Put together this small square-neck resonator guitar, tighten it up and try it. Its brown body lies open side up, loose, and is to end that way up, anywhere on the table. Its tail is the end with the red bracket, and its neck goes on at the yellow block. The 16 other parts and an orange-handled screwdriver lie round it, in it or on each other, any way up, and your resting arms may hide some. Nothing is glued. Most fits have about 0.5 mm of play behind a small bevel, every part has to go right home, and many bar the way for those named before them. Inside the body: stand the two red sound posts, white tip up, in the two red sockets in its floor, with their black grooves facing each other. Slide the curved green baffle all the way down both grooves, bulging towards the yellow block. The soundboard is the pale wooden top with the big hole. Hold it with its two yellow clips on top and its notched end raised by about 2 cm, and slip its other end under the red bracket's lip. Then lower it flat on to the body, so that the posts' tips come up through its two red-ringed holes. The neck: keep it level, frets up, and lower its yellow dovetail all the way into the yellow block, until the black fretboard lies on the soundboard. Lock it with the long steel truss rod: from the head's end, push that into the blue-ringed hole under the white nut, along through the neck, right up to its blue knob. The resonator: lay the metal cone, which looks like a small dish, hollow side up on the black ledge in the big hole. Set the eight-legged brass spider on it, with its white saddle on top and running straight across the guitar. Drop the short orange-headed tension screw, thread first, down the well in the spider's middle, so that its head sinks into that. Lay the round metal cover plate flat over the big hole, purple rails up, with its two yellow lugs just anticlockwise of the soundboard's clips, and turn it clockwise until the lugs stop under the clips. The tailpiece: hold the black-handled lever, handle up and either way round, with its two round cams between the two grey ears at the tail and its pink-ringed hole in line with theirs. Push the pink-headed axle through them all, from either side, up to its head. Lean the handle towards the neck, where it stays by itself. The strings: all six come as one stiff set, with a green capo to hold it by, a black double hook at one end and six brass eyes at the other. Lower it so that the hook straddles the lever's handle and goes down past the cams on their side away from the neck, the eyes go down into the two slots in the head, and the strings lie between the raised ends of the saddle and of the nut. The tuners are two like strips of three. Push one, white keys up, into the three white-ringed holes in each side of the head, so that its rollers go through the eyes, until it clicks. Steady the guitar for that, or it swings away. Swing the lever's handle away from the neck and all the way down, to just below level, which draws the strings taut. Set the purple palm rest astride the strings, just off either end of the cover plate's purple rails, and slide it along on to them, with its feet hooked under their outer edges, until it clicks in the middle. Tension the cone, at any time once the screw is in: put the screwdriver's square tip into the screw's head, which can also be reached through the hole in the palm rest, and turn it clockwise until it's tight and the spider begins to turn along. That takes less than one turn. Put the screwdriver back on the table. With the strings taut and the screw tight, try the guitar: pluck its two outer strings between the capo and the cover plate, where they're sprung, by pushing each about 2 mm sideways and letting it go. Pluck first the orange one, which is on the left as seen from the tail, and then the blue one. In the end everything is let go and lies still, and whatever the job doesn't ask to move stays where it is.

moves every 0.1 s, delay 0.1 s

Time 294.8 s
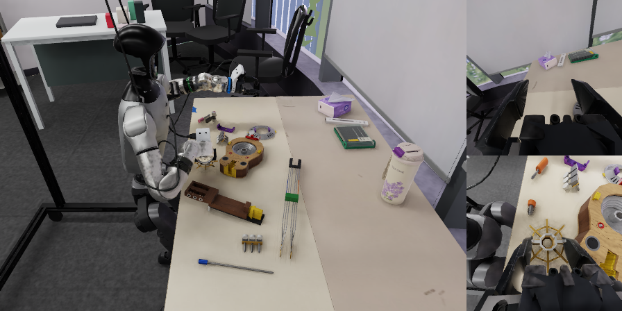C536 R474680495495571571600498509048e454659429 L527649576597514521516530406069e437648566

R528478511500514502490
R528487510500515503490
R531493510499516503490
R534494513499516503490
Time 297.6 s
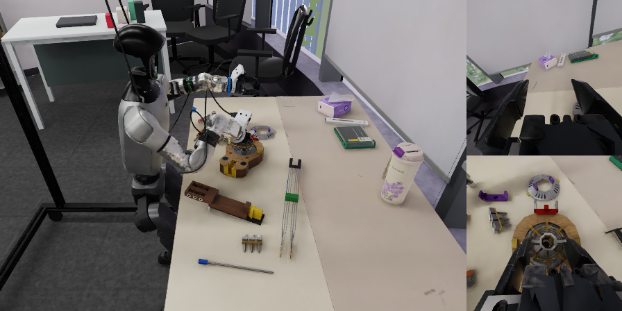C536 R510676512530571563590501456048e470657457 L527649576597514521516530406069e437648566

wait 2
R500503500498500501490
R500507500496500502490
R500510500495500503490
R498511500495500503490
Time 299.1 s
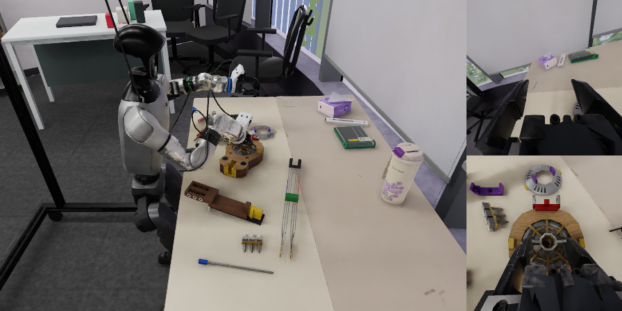C536 R510679512529575559590500456048e470656458 L527649576597514521516530406069e437648566

hold
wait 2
R501501500
R501502500
R501502499501500500490
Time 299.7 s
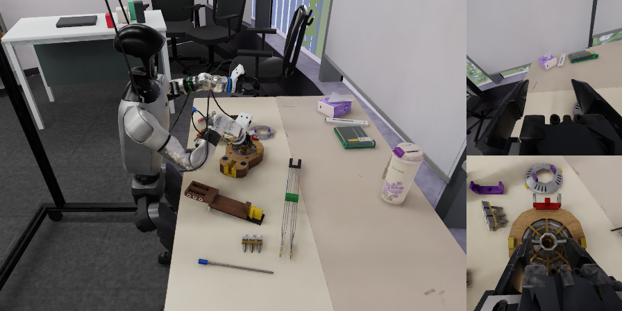C536 R510680512528576559590501456048e470656458 L527649576597514521516530406069e437648566

R500502500502500499490
R500501501503500498490
R500500500503500498490
R500500500
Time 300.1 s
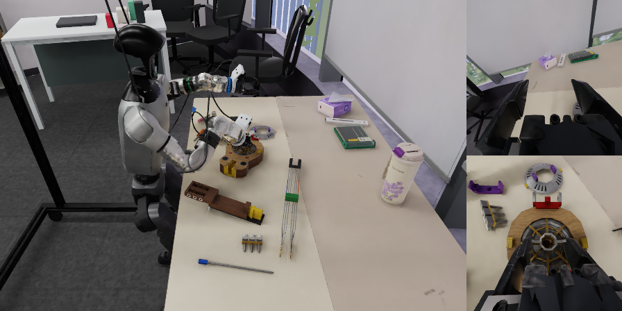C536 R510681512529574561590500456048e469657457 L527649576597514521516530406069e437648566

R500501500502500499490
R501501500502500499490
R500501500503500499490
hold
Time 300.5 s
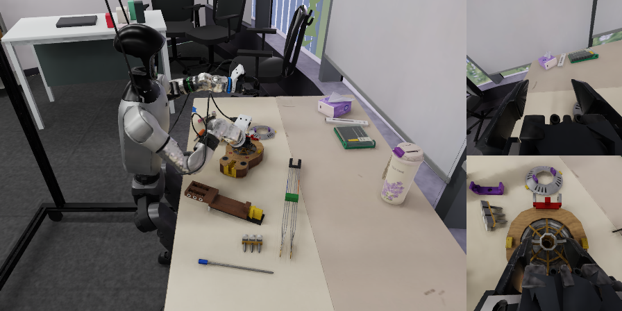C536 R510681512530572563590500457048e468658457 L527649576597514521516530406069e437648566

hold
hold
hold
R500500499500501500515
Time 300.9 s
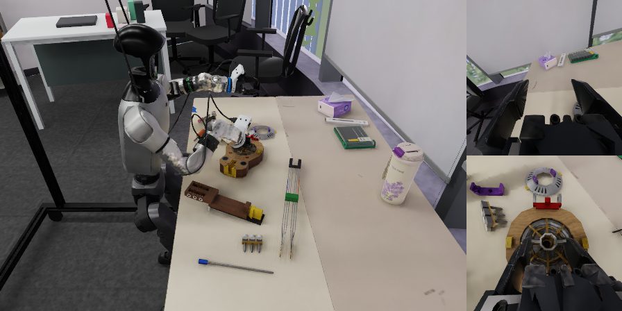C536 R510681512531571563590500457048e468659456 L527649576597514521516530406069e437648566

R500500499500501500515
R500500499500501500512
hold
hold
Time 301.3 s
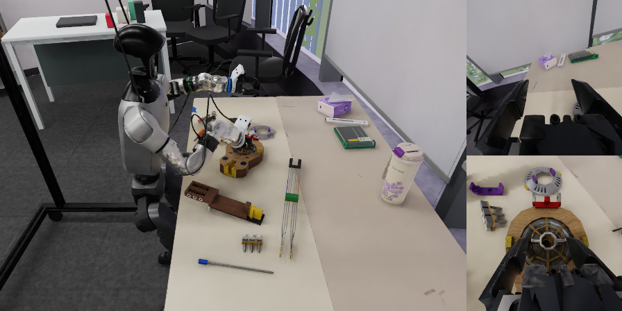C536 R510681512531571563590500456061e467659456 L527649576597514521516530406069e437648566

hold
R498492492 L507488492503503495471
R495485484 L513476485506505490471
R493483483501501500500 L515473483507506489483
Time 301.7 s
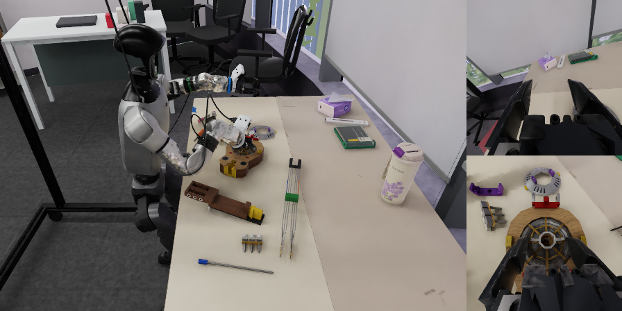C536 R510679509532571562589499455061e467659455 L529645573598509519515531406043e438648566

R497485478503505499500 L514474482508506488500
R501487472504508498500 L514472479509507488500
R504489471504508497500 L512474480509506488500
R506489470504509495500 L510475479509506489500
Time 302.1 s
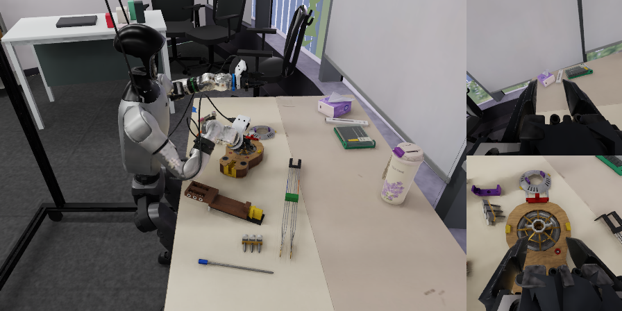C536 R510675500539568562585499448061e465660449 L533635567599493512513538409041e442648565

R507490466504511494500 L508475477509506489500
R508491465503512494500 L508474476508507489500
R509489463502513493500 L506475475509507489500
R510489461501514492500 L505475473509507489500
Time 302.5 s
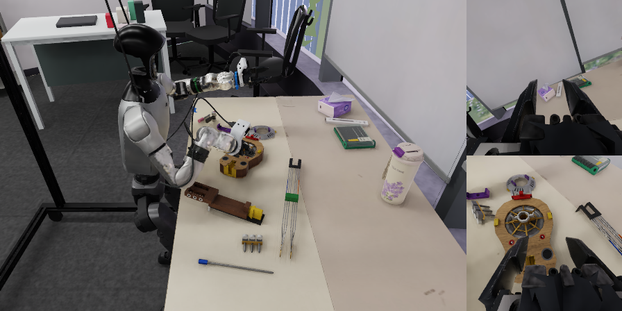C536 R512672489550563559578496437061e461662443 L536627559598480503512545412041e446647564

R509490461500513492500 L504476473509507489500
R509489460499513491500 L503476472509508489500
R509488459498513490500 L501477471510508489500
R508488462498512491500 L500479471510507490500
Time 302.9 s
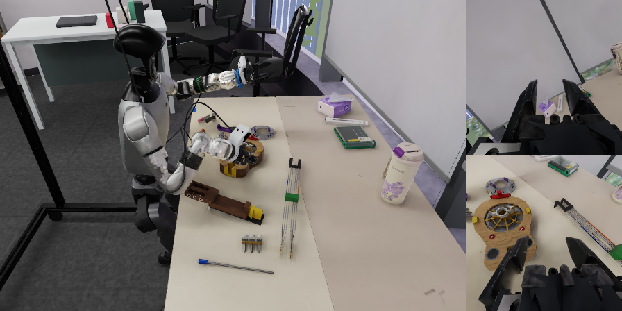C536 R515669475565558549566489426061e456664438 L537618550594467492511553416041e449646563

R509487462498512490500 L498479470510508490500
R509487460498513490500 L497479468510508489500
R509488462497513491500 L496481470509508490500
R509486462497513491500 L495483469510508490500
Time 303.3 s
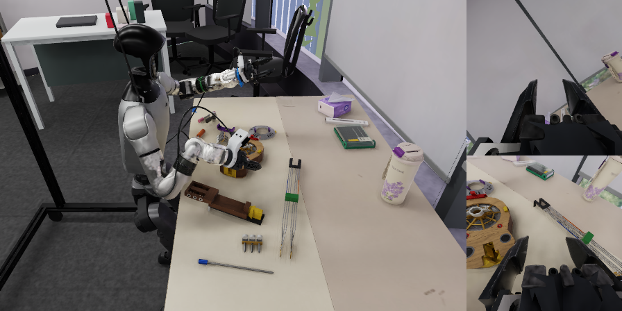C536 R517665463577551538553481417061e452665435 L536611540588458479511561422041e452645562

R510485460497513490500 L494483468511508490500
R509487462498512491500 L494484469510508490500
R510486461498512491500 L492486469510508490500
R510487459499513491500 L490487468510508490500
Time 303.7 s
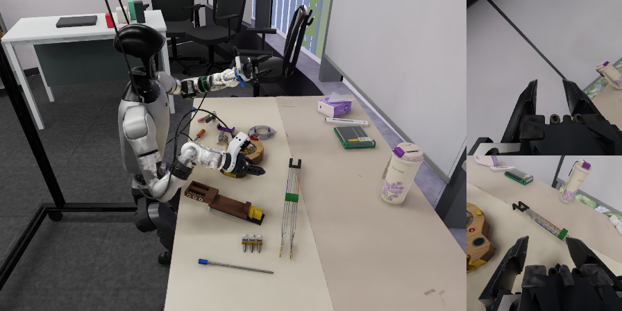C536 R521660451587543526539475411061e449665433 L534606530581452466512569429041e455644561

R510488460498513491500 L490488469510508491500
R509488460499513491500 L489489468510508491500
R509489460500513492500 L487489466510509490500
R509490461501512493500 L486491468510508490500
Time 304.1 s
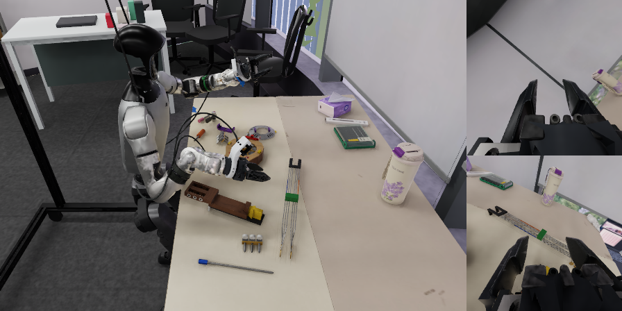C536 R524656438594533512522471407061e447665433 L530602520572448454514576436041e458643561

R508492459501513493500 L485492468510509490500
R508492458501513492500 L484494468511509491500
R507492460501512492500 L484494469510509491500
R506494459502512492500 L484497470511508491500e507500494
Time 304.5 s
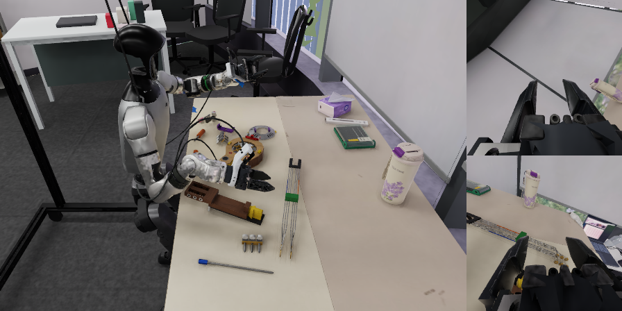C536 R527653424597525497504472404061e447666433 L525600510561448441516582445041e460642559

R505495458502513492500 L482498470511509491500
R505496460503512493500 L482498471511508491500
R503497475501507495500 L479498469512509489500
R502498490500503498500 L476503465514511488500
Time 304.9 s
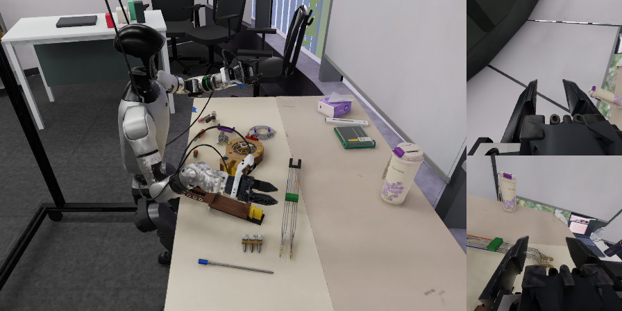C536 R528652410597517483488475404061e448666433 L519600501550451429521587455041e462641558

R501498499 L482503474510509492500
L481506474511509492500
R501499502 L478508472512509491500
R501499502 L482505477510508492500
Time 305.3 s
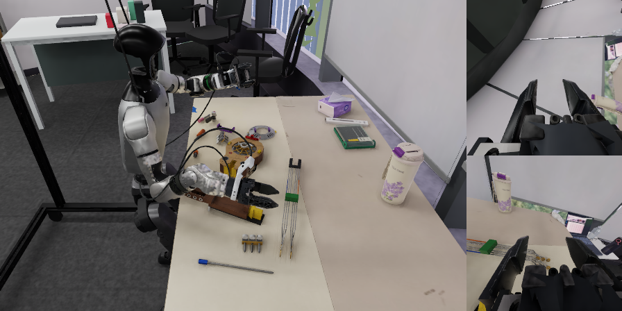C536 R528652410597516482487475404061e448665433 L512602491537457417527590465041e463639558

R501499502 L480509478511508492500
R501499503 L478512476513509491500
L473517473516511489500
L471519473517512488500
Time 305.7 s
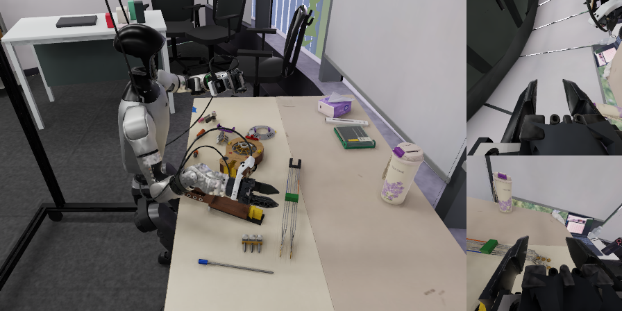C536 R528652410597517483488475404061e448665433 L505607484523468408533591476041e465638557

L471523476517512489500
L471525478517512489500
L472528481518512489500
L472529484518511488500
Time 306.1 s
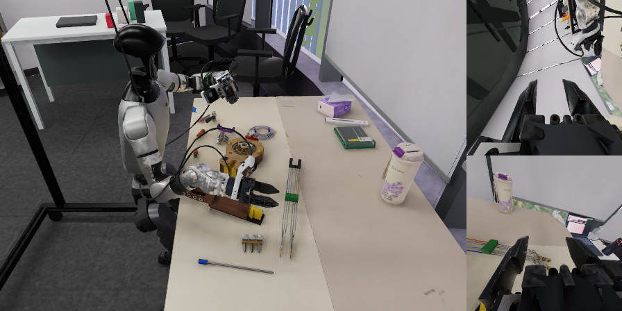C536 R528652410597517483488475404061e448665433 L495615476507486401543590490041e466636556

L473531487518511489500
L474532490518511489500
L475533493518511489500
L476534496518511489500
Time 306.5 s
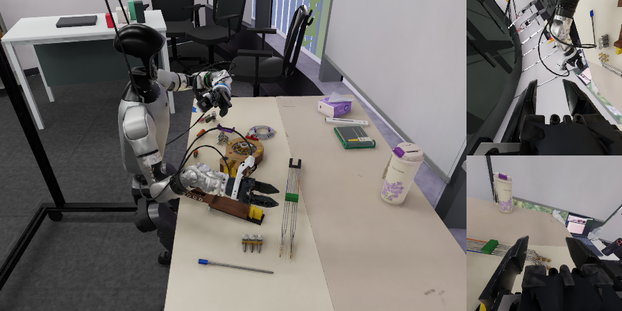C536 R528652410597517483488475404061e448665433 L486627473494507400554584503041e467634556

L477535499518511489500
L479536502519511489500
L480536505519511490500
L481536508519511490500
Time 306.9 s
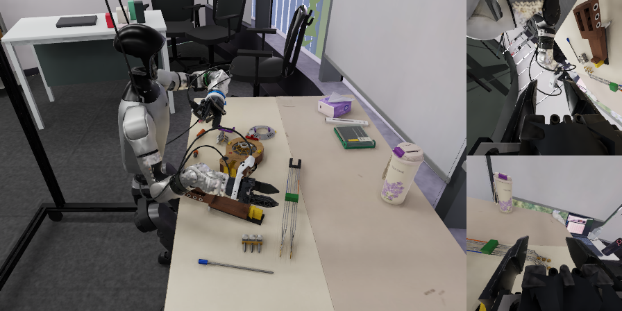C536 R528652410597517483488475404061e448665433 L478639474484530406566574513041e468633555

L483537511519511490500
L484537514519511489500
L485536517519511489500
L486535519518511490500
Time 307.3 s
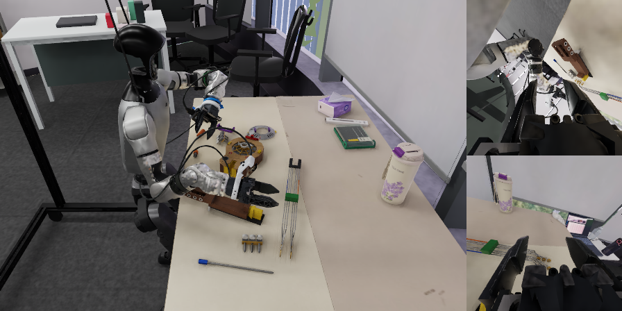C536 R528652410597517483488475404061e448665433 L473652479478552418576562519041e468632555

L488534522518511490500e501502498
L489533524518512490500
L490531526519512489500
L491530527518511489500
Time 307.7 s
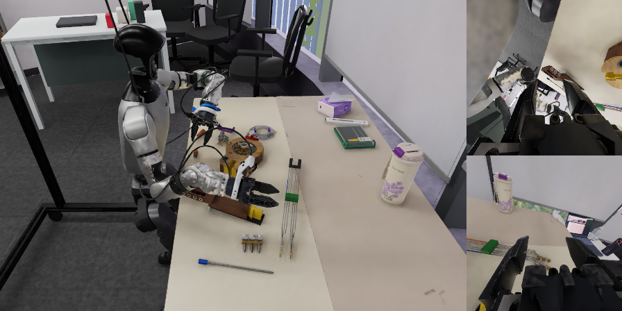C536 R528652410597517483488475404061e448665433 L469663487476572435586547520041e468632556

L492529530518512490500
L494528532518512490500
L494526534519512490500e498487505
L495524534518512490500e497484506
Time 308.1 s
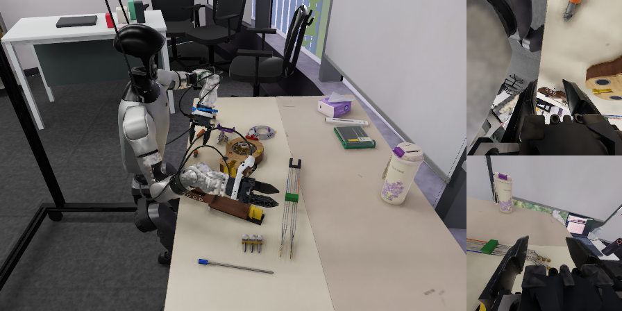C536 R528652410597517483488475404061e448665433 L466673498478586455593532516041e467631557

L496516523512508494500
L495514518509508495500
L497511518509508495500
L498511521510509494500e498488503
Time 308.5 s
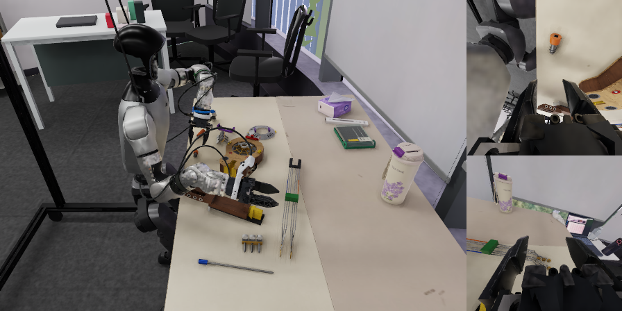C536 R528652410597517483488475404061e448665433 L465677507482593469597522510041e466627558

L498508515507506496500e499487502
L498507512506505497500
L496507509505505499500
L499506510505505498500
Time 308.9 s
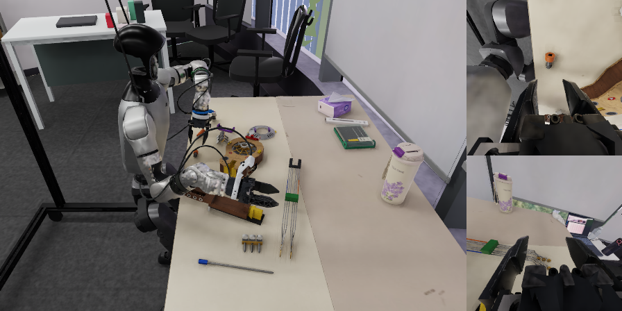C536 R528652410597517483488475404061e448665433 L465680512485596478598517505041e465624559

L500505510504504497500e499490501
L500504509504503497500e499487501
L498504508504504498500
L496505507504504499500
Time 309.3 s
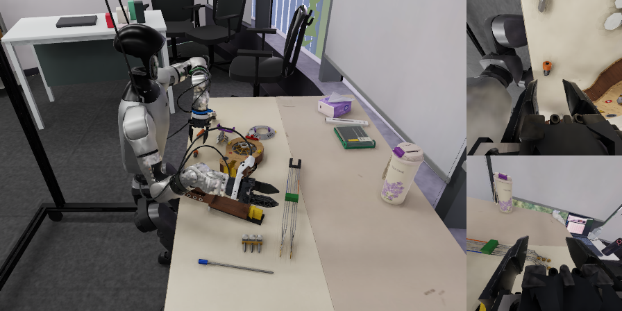C536 R528652410597517483488475404061e448665433 L465681515488598483599513501041e465622560

L499504507503503499500
L500502504
L501502502
hold
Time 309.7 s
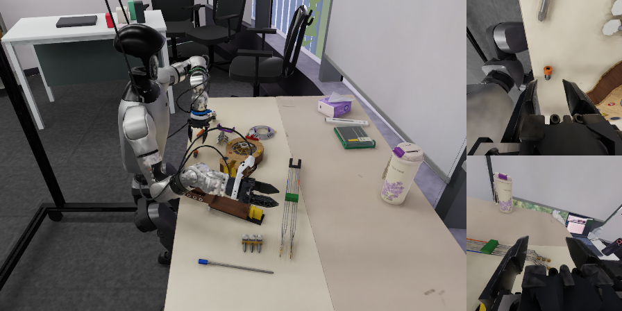C536 R528652410597517483488475404061e448665433 L465682516489598485599511499041e465621560

Le502495498
Le502495498
hold
hold
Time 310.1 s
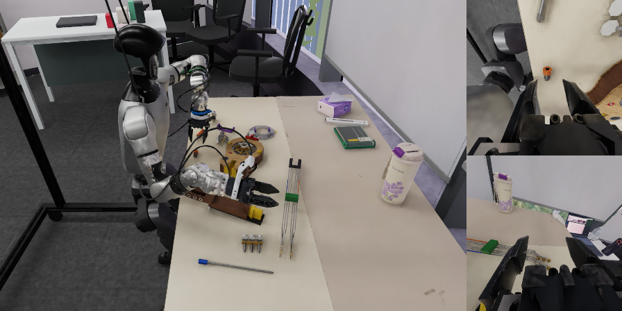C536 R528652410597517483488475404061e448665433 L465682517489598486599511498041e465620560

hold
hold
hold
hold
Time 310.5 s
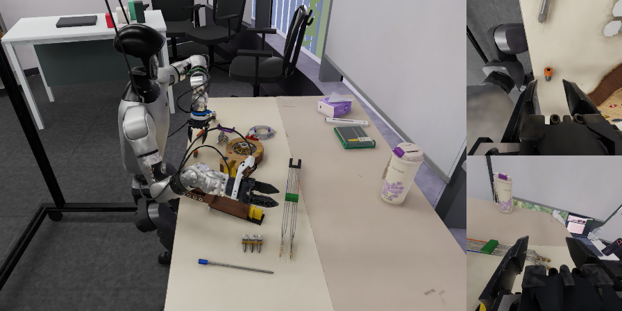C536 R528652410597517483488475404061e448665433 L464682517488598486599512498041e465620560

hold
hold
L498508499
L496514498500499501500
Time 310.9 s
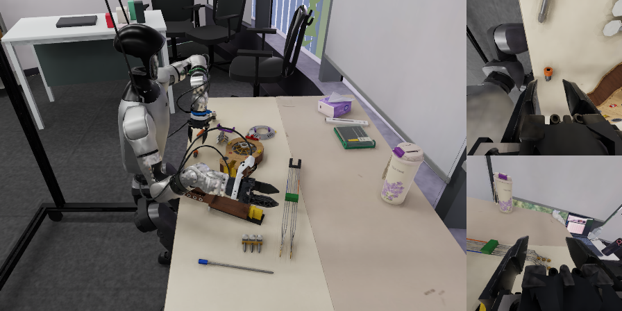C536 R528652410597517483488475404061e448665433 L464683517489598486599511498041e465621559

L495516498
L498514499
L499512499
L499511499e503501497
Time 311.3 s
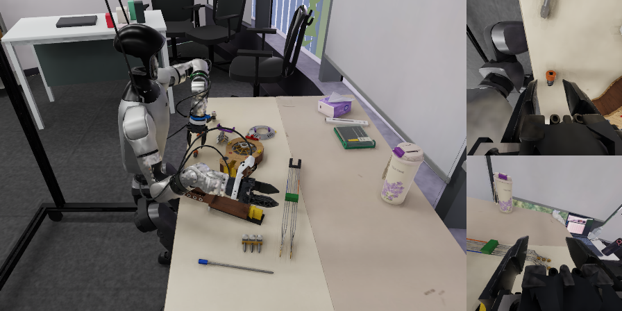C536 R528652410597517483488475404061e448665433 L463688516487598486599513499041e466624558

L499510499e503499497
L498507500
L497507500
L499507500
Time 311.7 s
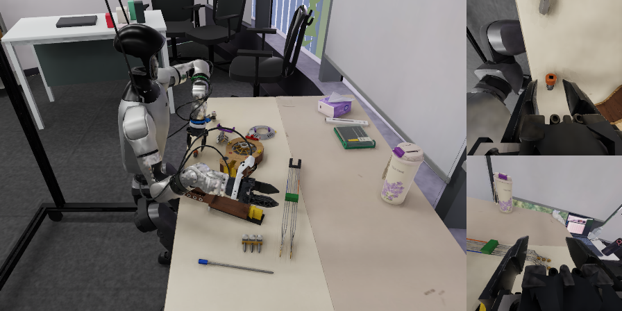C536 R528652410597517483488475404061e448665433 L463690515487598486599513500041e467625558

L498509499
L498506499
L499503500e502496498
Le502494499
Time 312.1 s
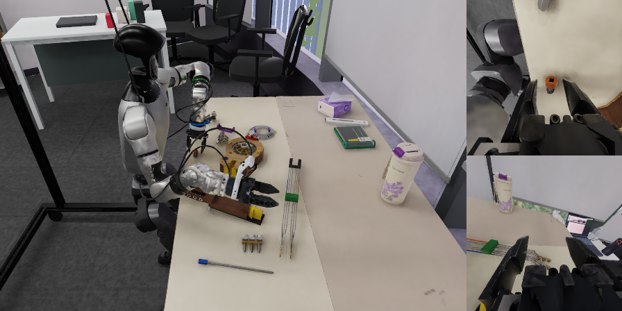C536 R528652410597517483488475404061e448665433 L463692515488598486599512499041e468626557

L498501501
L497501501
L498500501
hold
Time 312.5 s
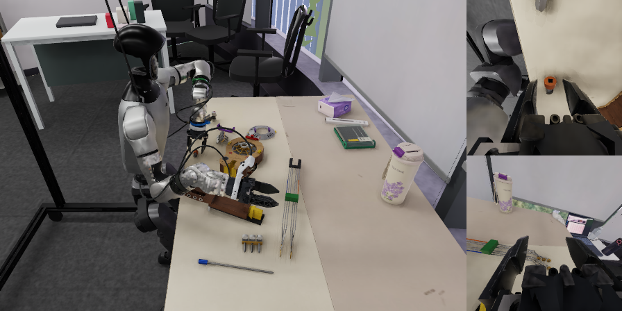C536 R528652410597517483488475404061e448665433 L463692515488598486599512499041e468625557

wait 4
L499500500500500500466
L499500500500500500466
L500500500500500500479
L500500500500500500489
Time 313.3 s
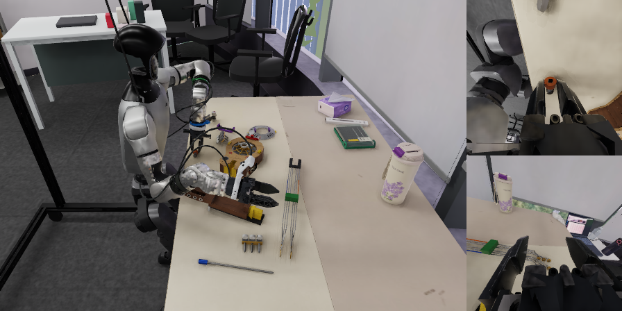C536 R528652410597517483488475404061e448665433 L463692515488598486599512499018e468624557

L500501500500500500489
L500500500500500500489
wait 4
L502492501500498502490
L504484502501495505490
L508484502501490509490
L510490503501486512490
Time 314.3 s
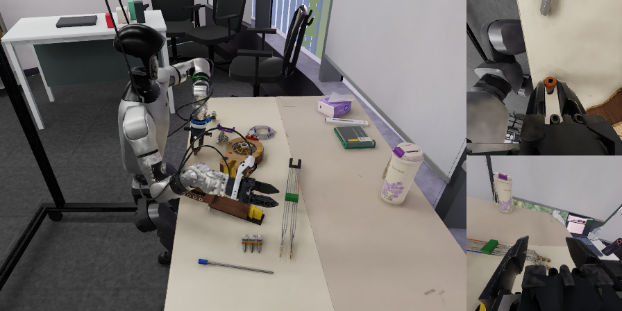C536 R528652410597517483488475404061e448665433 L463689516483598486598518504018e467622557

L511495502500483514490
L511495501499483515490
L509493498498483515490
L508492497496484515490
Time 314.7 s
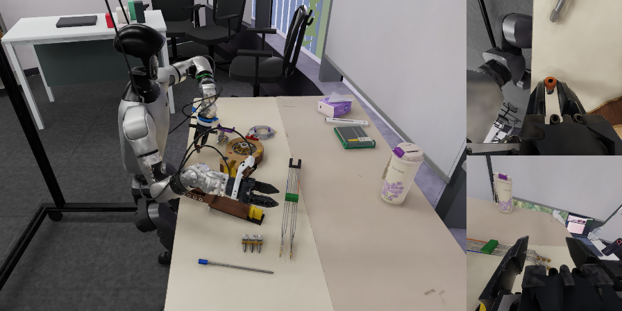C536 R528652410597517483488475404061e448665433 L465687517469593482591535523018e467621558

L506490495495484515490
L505490494493484515490
L504489493492484515490
L504489492491484515490e500496500
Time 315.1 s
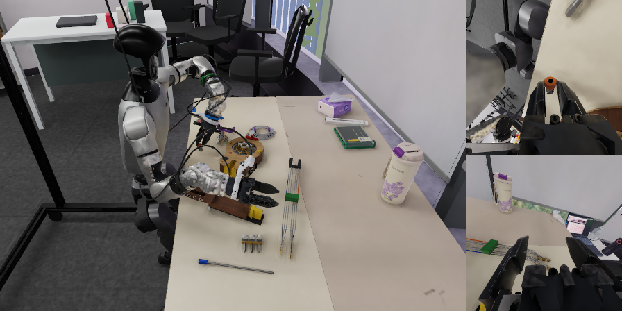C536 R528652410597517483488475404061e448665433 L466685516456584469577553536018e467621558

L504487490490484515490e500496499
L504486490490485515490
L505485489488485514490
L506484489488485514490
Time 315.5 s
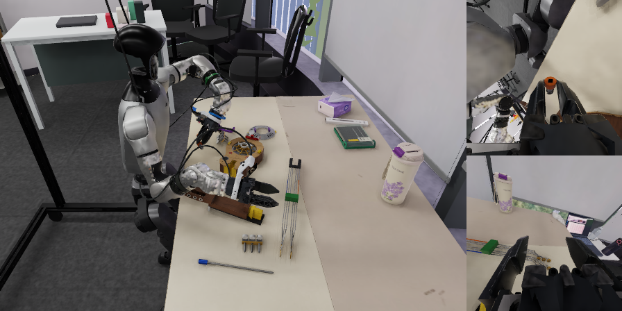C536 R528652410597517483488475404061e448665433 L466680513449571452559570541018e467621558

L507483488486486514490
L508482488486486513490
L509481489485487512490
L510480489484487511490
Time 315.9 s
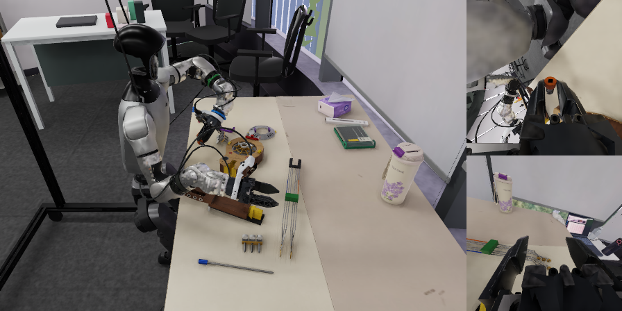C536 R528652410597517483488475404061e448665433 L467675509447554435539584537018e466622559

L512479490483487510490
L513478490482487510490
L514477492481487509490
L514477493481487509490
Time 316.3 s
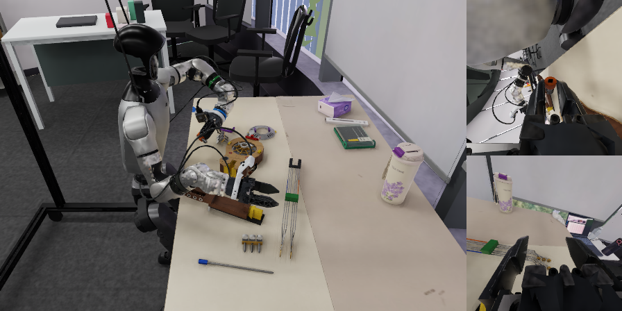C536 R528652410597517483488475404061e448665433 L470669506452532419522594525018e465625560

L515476494480488507490
L515476495480488506490
L516476497479488505490
L516476498479488505490
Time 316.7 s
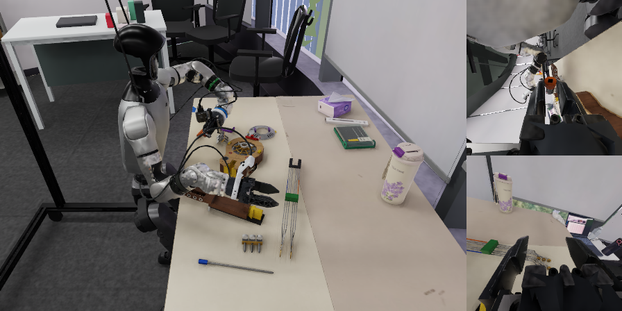C536 R528652410597517483488475404061e448665433 L473663505461509408510599505018e464628560

L517476500478488503490
L516476501478489502490
L515476502478489501490
L515476503478488500490e492514503
